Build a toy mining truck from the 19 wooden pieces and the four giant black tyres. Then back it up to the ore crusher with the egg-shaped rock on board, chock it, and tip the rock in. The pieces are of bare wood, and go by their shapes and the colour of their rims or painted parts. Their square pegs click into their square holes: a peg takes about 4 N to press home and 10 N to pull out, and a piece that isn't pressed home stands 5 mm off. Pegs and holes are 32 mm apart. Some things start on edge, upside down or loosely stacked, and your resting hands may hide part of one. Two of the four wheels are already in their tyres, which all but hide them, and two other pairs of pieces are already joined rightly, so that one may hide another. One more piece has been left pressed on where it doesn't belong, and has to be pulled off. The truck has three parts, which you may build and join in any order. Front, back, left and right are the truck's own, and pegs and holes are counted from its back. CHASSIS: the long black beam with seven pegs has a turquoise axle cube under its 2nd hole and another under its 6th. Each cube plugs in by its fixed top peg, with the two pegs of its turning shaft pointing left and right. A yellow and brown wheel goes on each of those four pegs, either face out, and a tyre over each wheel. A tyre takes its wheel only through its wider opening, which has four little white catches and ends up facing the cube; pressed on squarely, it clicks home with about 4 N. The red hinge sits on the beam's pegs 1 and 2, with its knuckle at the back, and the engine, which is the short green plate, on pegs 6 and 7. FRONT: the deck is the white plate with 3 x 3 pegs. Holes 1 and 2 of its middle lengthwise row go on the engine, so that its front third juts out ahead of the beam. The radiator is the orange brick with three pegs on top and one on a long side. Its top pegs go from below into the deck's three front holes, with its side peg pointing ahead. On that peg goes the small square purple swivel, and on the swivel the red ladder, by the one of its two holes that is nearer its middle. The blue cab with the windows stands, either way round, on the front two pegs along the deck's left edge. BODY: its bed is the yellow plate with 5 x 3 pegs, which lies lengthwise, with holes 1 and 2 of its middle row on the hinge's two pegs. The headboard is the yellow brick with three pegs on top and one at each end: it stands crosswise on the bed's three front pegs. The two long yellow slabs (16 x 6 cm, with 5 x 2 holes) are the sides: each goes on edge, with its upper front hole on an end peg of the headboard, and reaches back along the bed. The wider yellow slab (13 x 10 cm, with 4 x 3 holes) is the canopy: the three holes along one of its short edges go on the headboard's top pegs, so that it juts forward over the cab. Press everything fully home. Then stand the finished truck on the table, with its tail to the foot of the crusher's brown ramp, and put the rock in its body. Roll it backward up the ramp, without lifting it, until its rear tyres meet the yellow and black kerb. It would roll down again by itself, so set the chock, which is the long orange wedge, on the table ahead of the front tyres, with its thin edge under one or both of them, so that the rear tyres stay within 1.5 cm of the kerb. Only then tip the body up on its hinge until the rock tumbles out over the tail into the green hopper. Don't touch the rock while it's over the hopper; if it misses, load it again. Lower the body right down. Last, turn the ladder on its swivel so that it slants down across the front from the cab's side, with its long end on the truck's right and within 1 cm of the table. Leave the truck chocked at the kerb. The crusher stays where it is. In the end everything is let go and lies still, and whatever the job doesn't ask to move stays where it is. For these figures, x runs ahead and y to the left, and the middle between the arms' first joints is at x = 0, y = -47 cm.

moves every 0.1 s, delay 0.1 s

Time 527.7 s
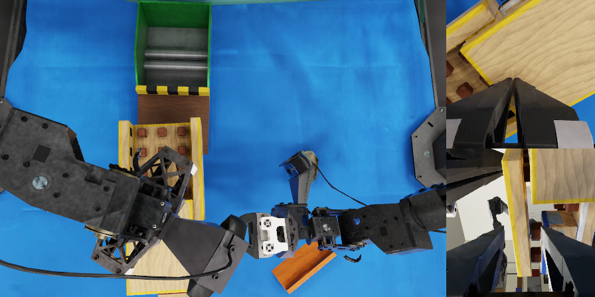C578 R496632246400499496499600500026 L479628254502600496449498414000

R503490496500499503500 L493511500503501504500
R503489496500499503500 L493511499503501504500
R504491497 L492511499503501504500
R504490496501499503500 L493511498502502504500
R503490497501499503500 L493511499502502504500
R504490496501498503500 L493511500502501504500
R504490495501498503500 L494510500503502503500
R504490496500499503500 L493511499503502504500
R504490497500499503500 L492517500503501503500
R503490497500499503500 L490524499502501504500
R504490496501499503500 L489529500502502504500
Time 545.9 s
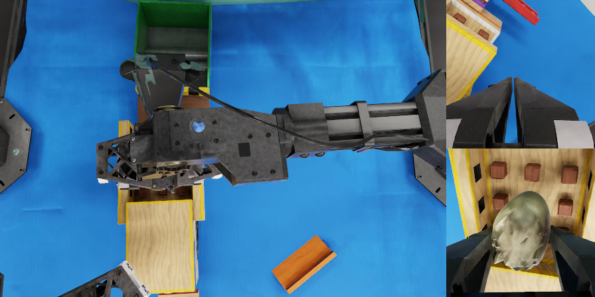C578 R477630269479598502598521506040 L464619225498600498423498436000

R500507501 L497503499
R500503500 L498503499
L498502499
R500496500 L498503499
R501496500 L497503499
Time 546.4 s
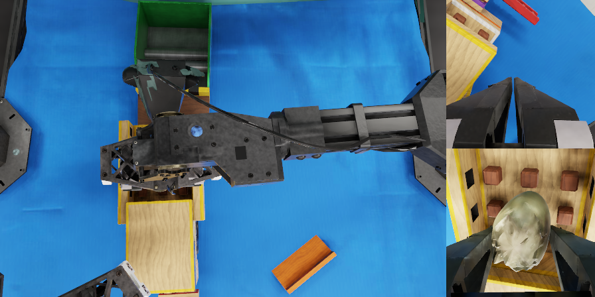C578 R477634269479598502598520507040 L464619225498600498423498436000

R501495500 L498503499
R500495501 L497503498
R500495500 L498503499
R500495500 L498503499
R500494500 L497503499
R501496501 L497503499
R500495501 L497503499
R500495500 L498503499
R500496500 L497503499
R500495500 L497502498
R500495500 L498503499
R500495501 L497503499
R500494499 L497503499
R500495500 L497503498
R500495500 L498503500
R500494501 L497503498
R500495500 L497503499
R500494500 L497503498
R500494500 L498502498
R500495500 L497502499
R500495500500500501514 L498502499
R500495499499500501514 L497503499
R500495500499500501510 L497503499
R500496501 L497503499
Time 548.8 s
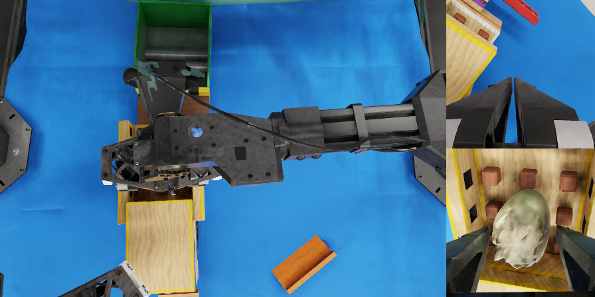C578 R477634269479598502598520506053 L464619225498600498423498436000

R500495500 L498503499
R500494500 L498503499
R501495501 L497503499
R500476501 L498503499
R500459501 L497502498
R510458496504494502500 L497503499
R522470491509488500500 L497502499
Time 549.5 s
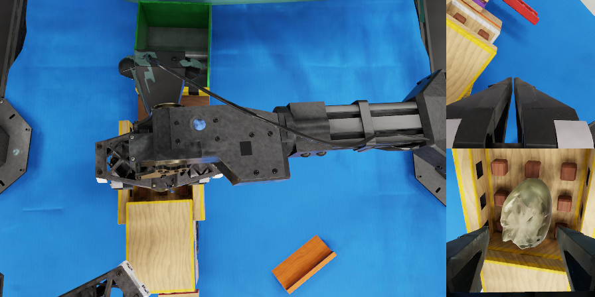C578 R480624269479598504597520511053 L464619225498600498423498436000

R539486482515478504494 L498503499
R550498474518470507494 L497503498
R552506475518465512493 L502504522502508500514
R551511477517463512500 L508504543502515499507
R548512481515463514494 L511504561502517498505
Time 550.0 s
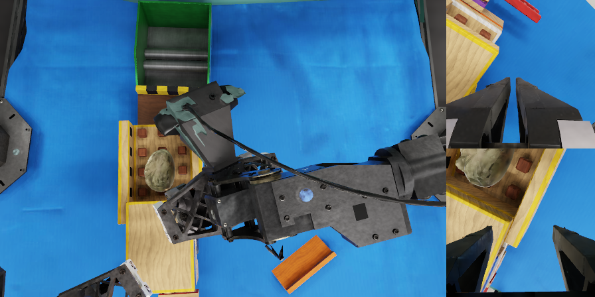C578 R501625258462591514576522561044 L466620233499600499416498446007

R546513481514463514500 L511503568502516498500
R544513481512463514495 L510504566502516498505
R544514480512462514500 L508506565503517499505
R543515480510462515494 L508506563503517500507
R544516478509462515500 L508506564503517500500
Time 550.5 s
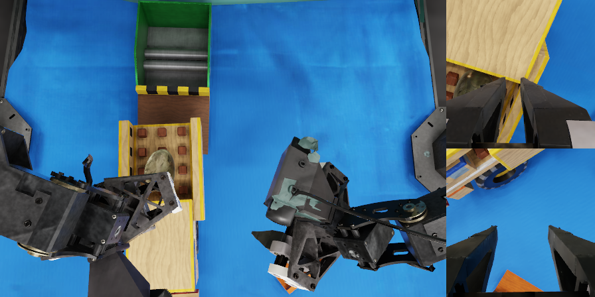C578 R519629250439579502529520594036 L472621259502600500405502469012

R544515478508462515494 L508506564503517500506
R545517477508461515500 L509506564502517500500
R546518477506462514495 L506515554502514500500
R547518476505462514500 L504527544502511501500
R544526478503465513495 L500537523502507502500
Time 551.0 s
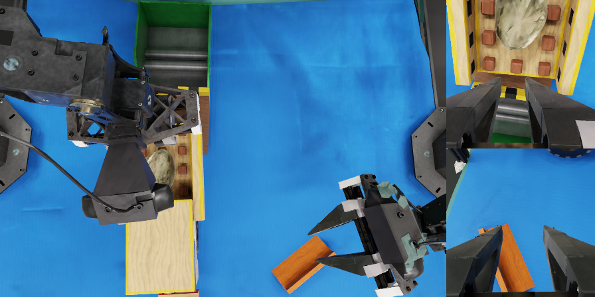C578 R540633240429563468464506593028 L478624285506600501400506492018

R540533481501469510500 L497543508501503503500
R526542487500480504500 L495532501501502503500
R513540494501490500500 L494519499500502503500
R504551501 L495510499500502503500
R500552504499504496500 L495509499500501503500
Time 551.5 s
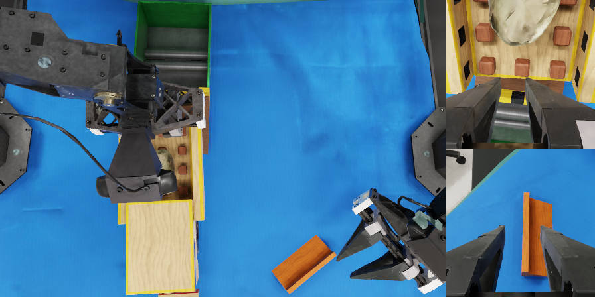C578 R551647233434555448437497577025 L478633287506600502400506495018

R500551505499505496500 L494509499500501503500
R499533505499504497500 L495508499500501503500
R500519504500503497500 L494508499500501503500
R502512504501502497500 L494508499501501504500
R502509504501502497500 L495508499501501504500
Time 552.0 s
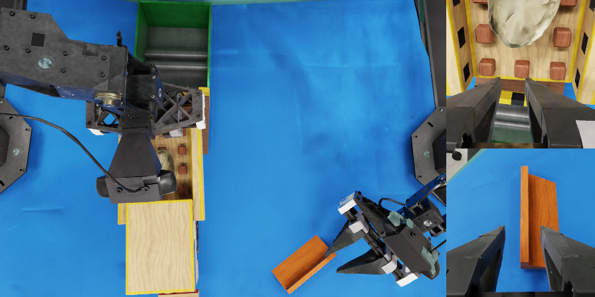C578 R550657234433555450439499579025 L478633287506600502400506495018

R501508504501502497500 L495508499501501503500
R502509504501502497500 L495506500
R501508503 L495506499500501503500
R503509503501501497500 L495508499500501503500
R503509503500501497500 L495507499500501503500
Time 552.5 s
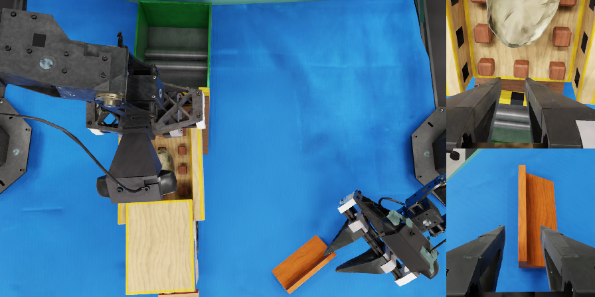C578 R550657234433555450440499580025 L478633287506600502400506495018

R502508503 L495506499500501503500
R502508503500501497500 L495507499500501503500
R502510504501502497500 L495507499501501503500
R500508504501502497500 L495507499501501503500
R501508504501502497500 L495507499500501503500
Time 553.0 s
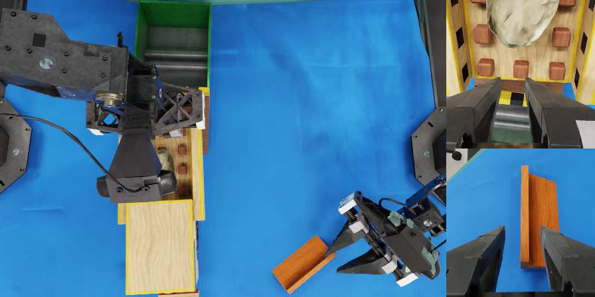C578 R550657234433555450439499579025 L478633287506600502400506495018

R502515505501502496500 L494507498500501503500
R502518506500503496500 L495508498500501503500
R502520507500503496500 L495506499500501503500
R501516507500503496500 L494507500500501503500
R502516507501502496500 L495507499500501503500
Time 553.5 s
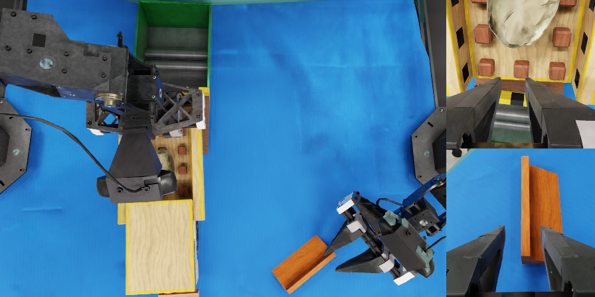C578 R550661234434556450439500580025 L478633287506600502400506495018

R501515506501502497500 L494507500500500503500
R502517506501503497500 L495506500
R501517506501503497500 L495506499
R502517506501502497500 L495506499
R503515504501501497500 L494507499501501503500
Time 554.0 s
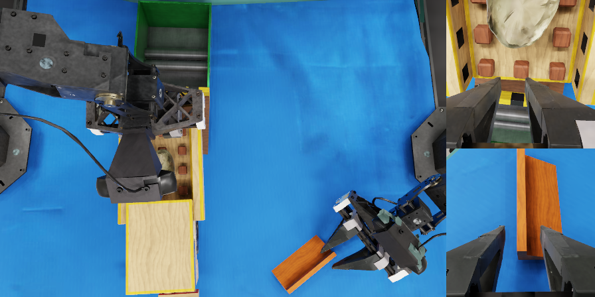C578 R550664235434556450440500580025 L478633287506600502400506495018

R503512505501502497500 L495506499501501503500
R502510505501502497500 L494507499500501503500
R502509505501502498476 L495507498500501503500
R502508505501502498476 L495507498500501503500
R502508505501502498489 L495506498
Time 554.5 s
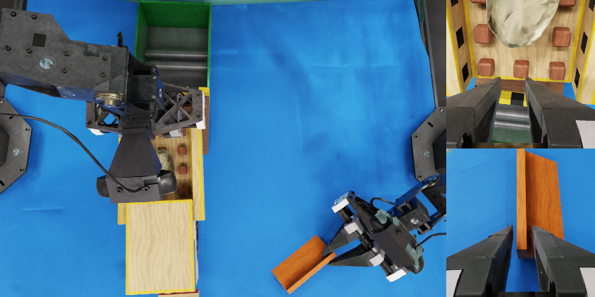C578 R550665235434556451440500580007 L478633287506600502400506495018

R503508505501502497494 L494507499500501503500
R503508504501501497494 L495507499501501503500
R503508504501501497494 L495507498500501503500
R504508505501501497494 L495506499500501503500
R503508504501502497494 L495506498500501503500
R502508505501502497494 L495507499501501503500
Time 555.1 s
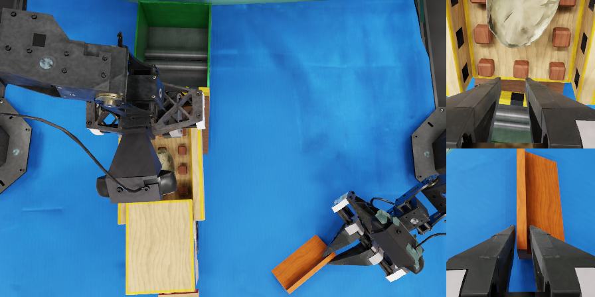C578 R550665235434556451440500580008 L478633287506600502400506495018

R503509505501502497494 L495506499
R503509505501502497494 L495507500500501503500
R503508505501502497494 L495507499500501503500
R503508504501501497494 L495507499
R503509505501501497494 L495507499500501503500
R502508505501501497494 L495507499500501503500
R502508505501502497494 L494508499501501503500
R502508506501503497494 L495507499501501503500
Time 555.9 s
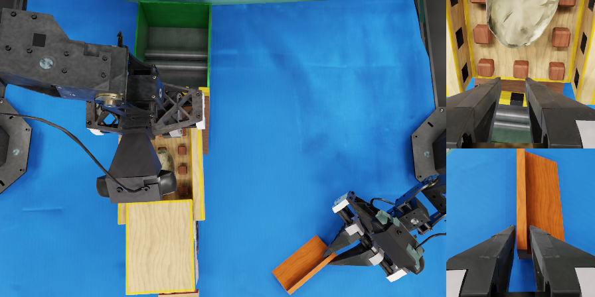C578 R550665235434556450440500580008 L478633287506600502400506495018

R503508505501502497494 L495507499500501503500
R503509505501502497494 L494507499500501503500
R503508506501502497494 L494507499500500503500
R502508505500502497494 L494508498500501503500
R503508505501502497494 L495506499
R503509506501502497494 L494507498500501503500
R503509506501502497494 L495507499500501503500
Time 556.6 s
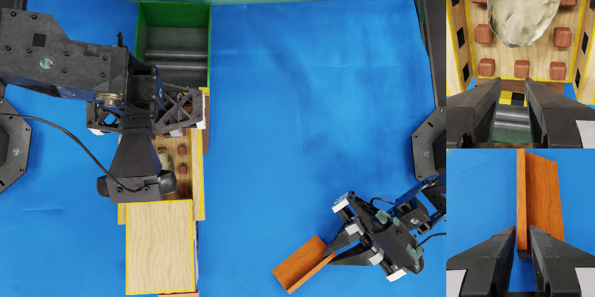C578 R550665235434556450440500580008 L478633287506600502400506495018

R503509505501502497494 L493511501501500506500
R502508505501502497494 L492515503501500508500
R502508505500502497494 L492515503501500508500
R502508505501502497494 L494513502501500506500
R502508505501502497494 L495513500501501506500
R503508505501502497494 L496514501500501506500
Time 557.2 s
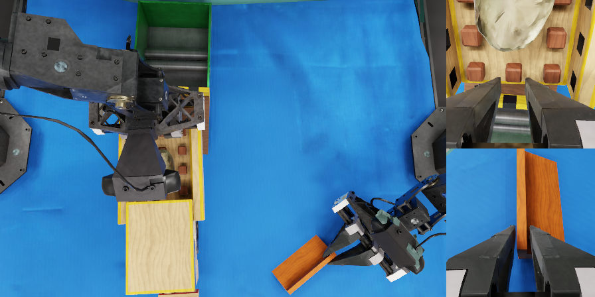C578 R550665235434556450440500580008 L477637288499600502400499495018

R502508505501502497494 L495514500500501506500
R502508505500502497494 L497512500500501504500
R503509506501502497494 L497508499500501503500
R502508505501502497494 L496507500501501503500
R502508505501502497494 L497504500501501502482
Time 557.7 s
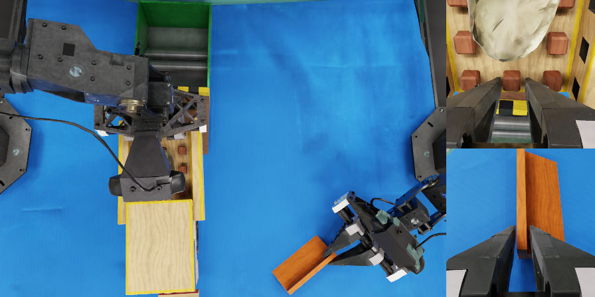C578 R550665235434556450440500580008 L477639288496600502400496494018

R502508506500502497494 L496506499500501503482
R502508506501502497494 L497506498500501503487
R502508506501503497494 L497506499500501503487
R502509506501503497494 L496505499501501503487
R502508506501503497494 L496505499
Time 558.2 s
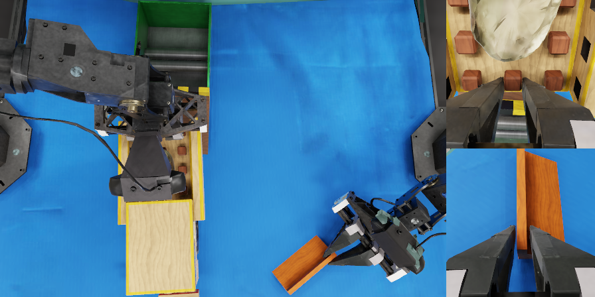C578 R550665235434556450440500580008 L477639288496600502400496494013

R503509505501502497494 L496505499
R502508505501501497494 L497505499
R503508505501501497494 L497505499
R503508505501502497494 L497505499
R503509505501502497494 L497504499
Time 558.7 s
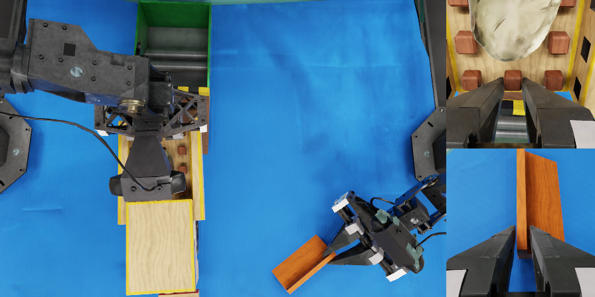C578 R550665235434556450440500580008 L477639288496600502400496494013

R503508505501502497494 L496505499
R502508504501502497494 L496506498
R503508504501502497494 L497505499
R502508505501502497494 L496505499
R503508504501501497494 L497505499
R502508505501502497494 L496505499
R502509505501502497494 L496506499
R503508505501502497494 L497505499
R503509505501502497494 L496506499
R503509505501502497494 L496505499
R503508505501501497494 L496505499
R503509505501502497494 L496505499
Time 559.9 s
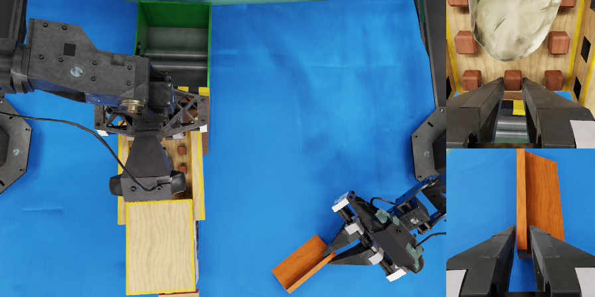C578 R550665235434556450440500580008 L477639288496600502400496494013

R503509505501502497494 L497505499
R502508504501502497494 L497505499
R503508504501501497494 L497505499
R502508505501502497494 L496504499
R503509506501502497494 L496504498
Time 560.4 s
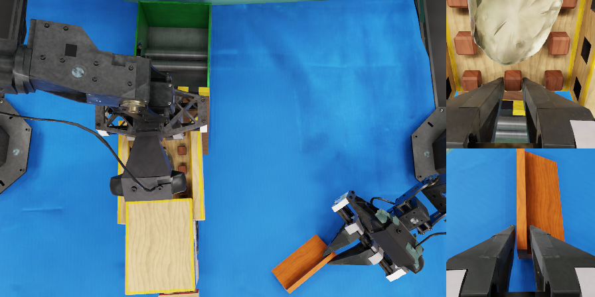C578 R550665235434556450440500580008 L477640288496600502400496494013

R502508504501502497494 L496504499
R503509504501501497494 L497504499
R503508504 L496504499
R502508505501502497494 L497503498
R503509505501502497494 L497504499
R502508505501502498494 L497504499
R503508505501502497494 L497504499
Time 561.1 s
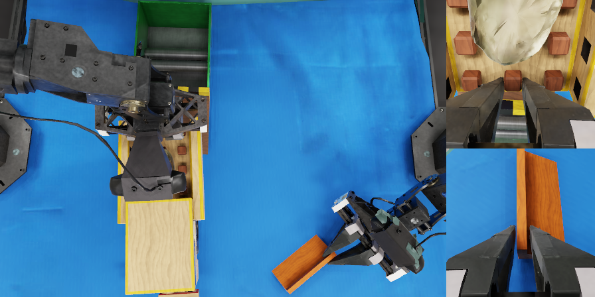C578 R550665235434556450440500580008 L477640288496600503400496494013

R502508504501502497494 L497503498
R503509505501502497494 L497504498
R503508504501502497494 L496504498
R503509504501501497494 L498503499
R503508504501501497494 L497504499
R503508504501501497494 L497504498
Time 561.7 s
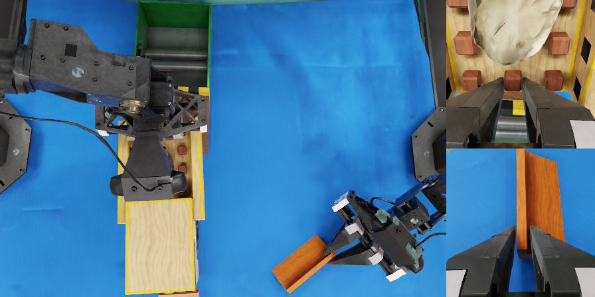C578 R550665235434556450440500580008 L477640288496600503400496494013

R502508505501502497494 L497504498
R502508504501502497494 L497504498
R502508505501502497494 L497504498
R503493505501502497494 L499503507
R502478505501502497494 L501502517502502501490
R501482504 L501502516
R501494503 L501498519504502501490
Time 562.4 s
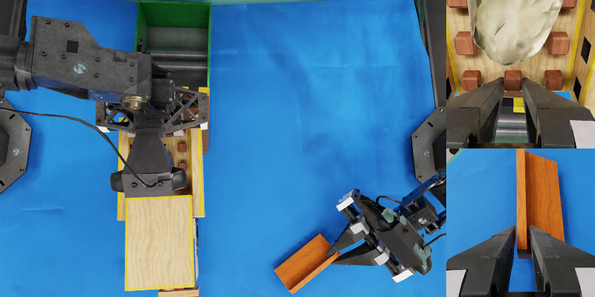C578 R551659236434557451440500580008 L477640291495600503400496495013

R499503502 L502494521507503500490
R499505502 L502491528509503500490
R499504501 L502488532511503500490
R499505502 L501487533511502500490
R499505502 L501488531510501500490
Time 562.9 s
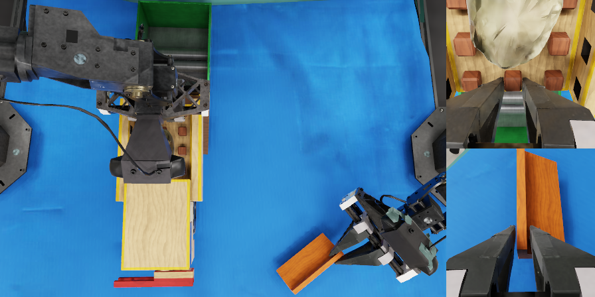C578 R551659236434557451440500580008 L477636298495599514400495500013

R499504502 L501491526507501500490
R498504501 L501492523506501500490
R499505502 L501493521505500499490
R498504501 L501494519505500499490
R497503501 L501496517504500499490
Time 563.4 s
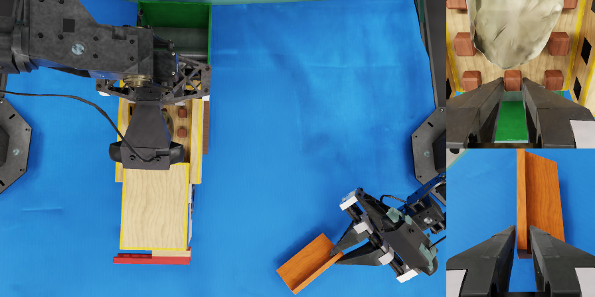C578 R551659236434557451440500580008 L478634304495598521400495502013

R499504502 L501496516504500499490
R499505502 L501495516504500499490
R499505501 L501495519505500499490
R498504501 L500495518505500499490
R499505501 L500495516504499499490
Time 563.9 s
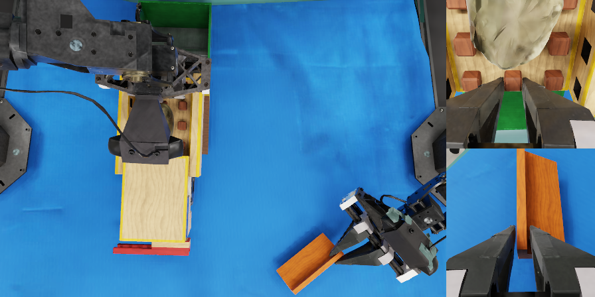C578 R551659236434557451440500580008 L478632307496597525400495503013

R498504501 L500497513
R498504501 L500498512
R499505501 L501497513
R498504501 L500498513
R499505501 L501498512
R498504501 L501498512
R498504501 L501498512
R498505502 L500498513
R498505502 L501498512
R499505502 L500497512
R499504501 L500498512
R498504501 L500498512
R485494507500509498494 L500498512
R473484512500515497494 L500498511
R457486519500523498494 L500497512
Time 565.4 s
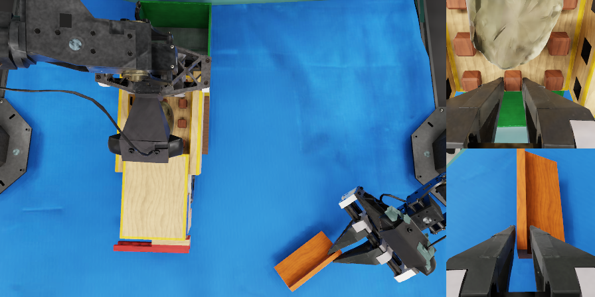C578 R548656237432559456446500584008 L478632307496597525400495503013

R447495525500529498494 L500498512
R442502528499534498494 L500499512
R441504529498536498494 L500498512
R444509528497534500494 L500498513
R447514529496533501494 L500497512
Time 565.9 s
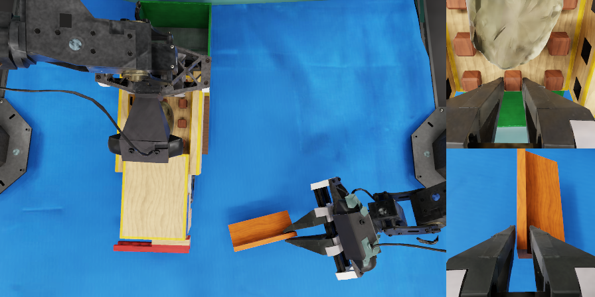C578 R525654247420559490485498599008 L478632307496597525400495503013

R465526520498521501494 L500497513
R483536512499511500494 L500498512
R494527505500504500494 L500498512
R495513503 L500497512
R497506503 L500498512
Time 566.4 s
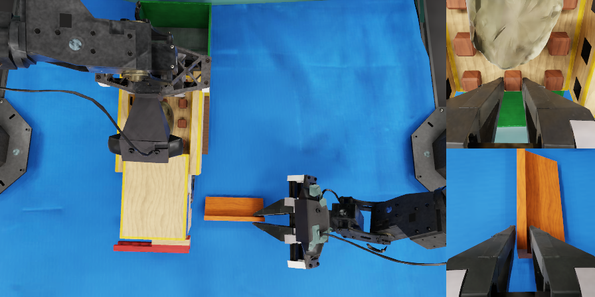C578 R518663252418557503503499600008 L478632307496597525400495503013

R497505502 L500497512
R497504501 L500497512
R497504502 L500498511
R497504501 L500497512
R497504501 L500497512
R497504502 L500498512
R496503502 L500498511
R497504502 L500497512
R498503502 L500498512
R497503502 L500498512
R497503502 L500498513
R497503502 L500498513
R498504502 L500498512
R497504502 L500497512
R497503502 L500497512
R498504502 L500497513
R497504502 L500498512
R497503502 L500497512
R497503501 L501498512
R497503502 L500498512
R497504503 L501498512
R497503502 L500498511
R498504502 L499498512
R498504503 L500497512
R497503502 L500498512
R497503502 L501498512
R486503501498502501494 L500498512
R474504500497503501494 L500498513
R464505502498503501494 L500498512
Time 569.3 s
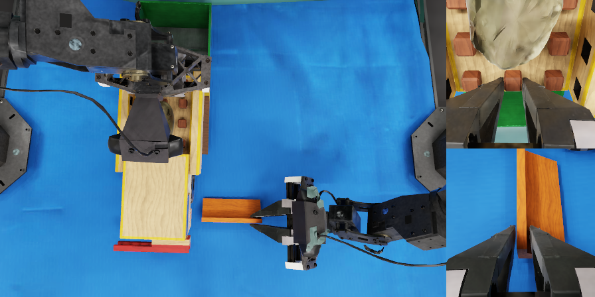C578 R514663251417556502502500600008 L478632307496597525400495503013

R460504504499503500494 L500497511
R459503505 L499498512
R461503504 L500498512
R473504505 L500498512
R476504505 L500498512
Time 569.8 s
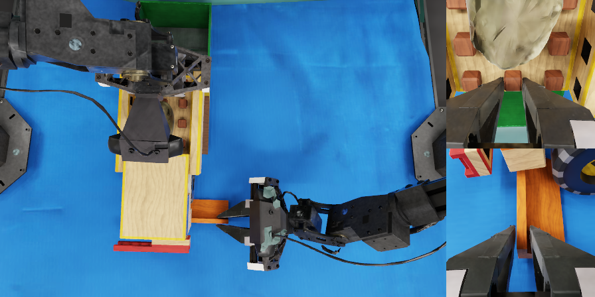C578 R499664251417556503504500600008 L478632307496597525400495503013

R477504507 L499499512
R478504508 L500497512
R483503507 L500498512
R490504509 L500497513
R494506511 L500497513
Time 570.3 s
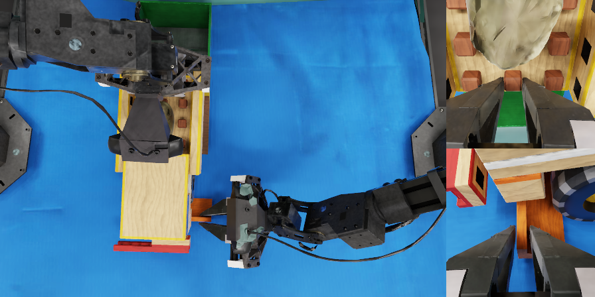C578 R493664252418556503504500600008 L478632307496597525400495503013

R495506512 L500498512
R496506511 L500497512
R498506511 L500497512
R499506512 L499498513
R500506513 L500498512
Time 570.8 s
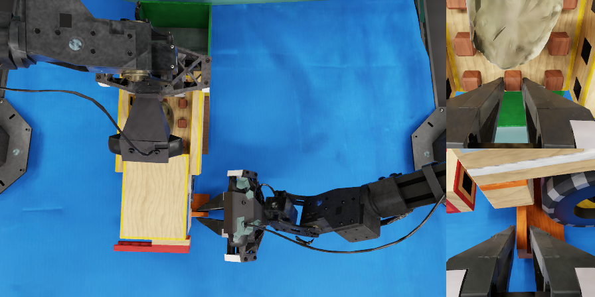C578 R492665255417556503503500600008 L478632307496597525400495503013

R501508512 L500497512
R501508509 L500498512
R500505508 L500498512
R501506508 L500498512
R501507508 L500498512
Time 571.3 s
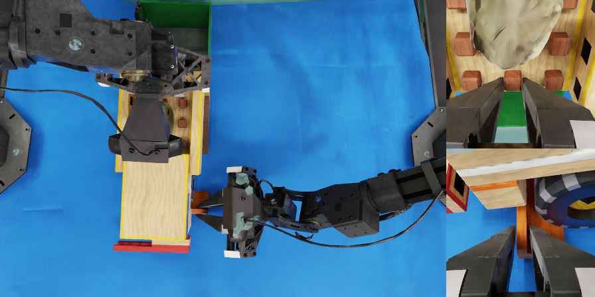C578 R492665256417556502503500600008 L478632307496597525400495503013

R500505508 L500498512
R501507508 L500498512
R500505508 L500498511
R500506507 L500498513
R500506508 L500498512
R501507508 L500498512
R500505508 L500498512
R500506509 L500498512
R500506507 L500497512
R500505509499503499494 L500497512
R500506508 L500498511
R501506508 L500497512
R501505507 L501497512
R501506508 L500498512
R500506508 L500498513
R501506508 L500498512
R500505508 L500497511
R501506508 L500497511
R500505507 L499498512
R500505508 L500497512
R501506508 L501497512
R500505507 L500498511
R500505507 L500498512
R500505507 L500499512
R501506507 L500498512
R500505506 L499498512
R501506507 L499498512
R500505506 L500498513
R500504506 L500498512
R501506507 L499498512
R500505505 L500498512
R501504506 L500498512
R501505505 L500498512
R500505506 L500498512
R501505505 L500498512
R501504506 L500497511
R500504503 L500498512502499500514
R500506500 L500498512502499500510
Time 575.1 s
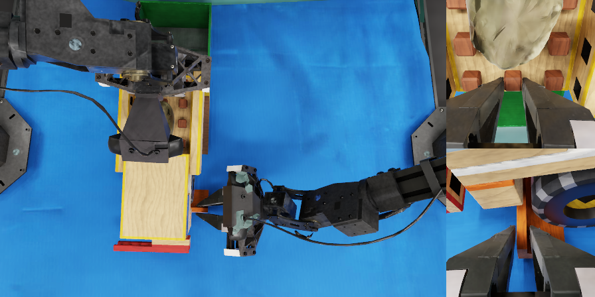C578 R492665256417556503504501600008 L478632307496597525400495503015

R500504500500502499518 L500481507502499500507
R499504500500501499518 L501464494
R512499500500501500513 L499462476503493497500
R525493499 L498465463507485493500
R534486497 L496478446511477488510
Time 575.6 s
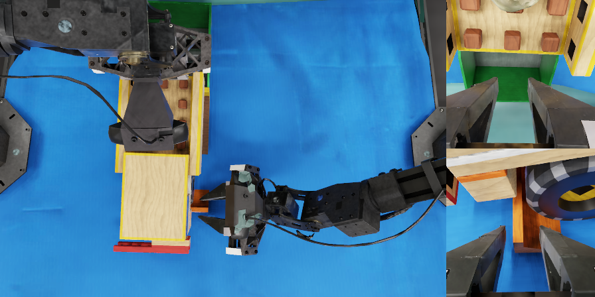C578 R496665257418557505505500600024 L478622306494595531401498489023

R536484497 L496487438514472485510
R524490498 L495493434515469482512
R511495500 L491497435515469482507
R504500501 L492500438516470481510
L493499436516471479507
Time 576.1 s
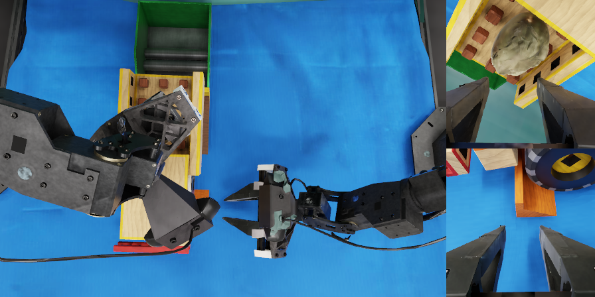C578 R504661256417556504506501600024 L475619277499584554428536442042

R502501499 L494497436515472477510
L494498437515472475507
L493497438515473474510
L492496437516474472507
L493509446513480476507
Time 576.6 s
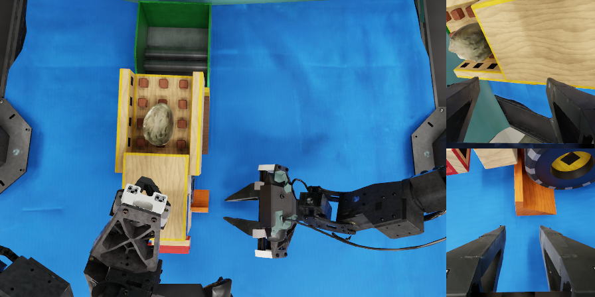C578 R505661256417556504506501600024 L474619253501571571476569432056

L493523456511485480500
L496530481506492488500
L498533504503497495500
L498521509
L497511507
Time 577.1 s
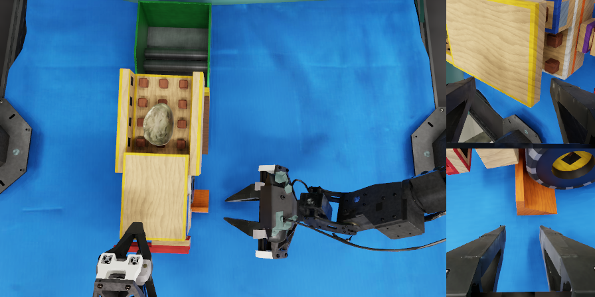C578 R505661256417556504506501600024 L473631245504564577497577436060

L496502503
L496501501
L496500500
L496500500
L496500501
L496499501
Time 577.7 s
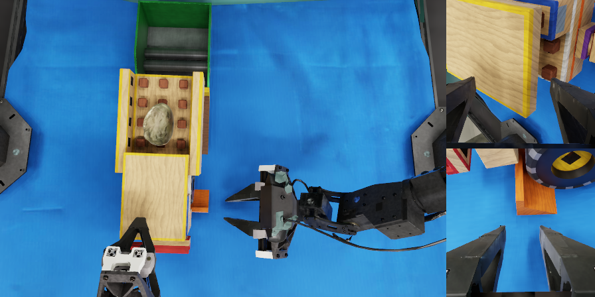C578 R505661256417556504506501600024 L473632246504563577497577437060

L496498499
L496499500
L496498500
L497499500
L497498500
L497498499
L497499500
L497499500
L497499500
L497498500
L497499500
L497499499
L496498500
L497498499
L497498499
L497504507
L497510514501499500500
L499502518
L501489517
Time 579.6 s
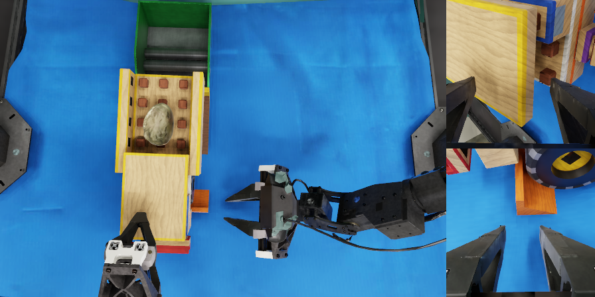C578 R505661256417556504506501600024 L473635249502562578496578438060

L500477512499499499500
L500471510
L500461510
L500451512
L501445516498499497500
